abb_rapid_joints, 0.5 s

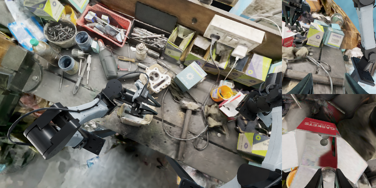R joints 3 128 123 -86 -1 108, 427 -285 133, -1 2 -100, -97 26 1, 16. L joints -20 95 31 64 69 -21, 264 48 190, 2 -100 0, -93 -2 36, 35. Camera 184 74 844, 17 8 -98, 42 -91 0
T_ROB_R: MoveAbsJ [3.0,127.5,123.4,-86.3,-1.2,108.0], vmax, fine, tool0;
T_ROB_R: g_MoveTo 16.0;
T_ROB_L: MoveAbsJ [-20.0,94.9,30.6,63.8,68.8,-20.6], vmax, fine, tool0;
T_ROB_L: g_MoveTo 34.5;

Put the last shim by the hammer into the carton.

T_ROB_R: MoveAbsJ [2.5,129.3,114.5,-75.3,-2.3,110.9], vmax, fine, tool0;
T_ROB_R: g_MoveTo 0.0;
T_ROB_L: g_MoveTo 35.6;
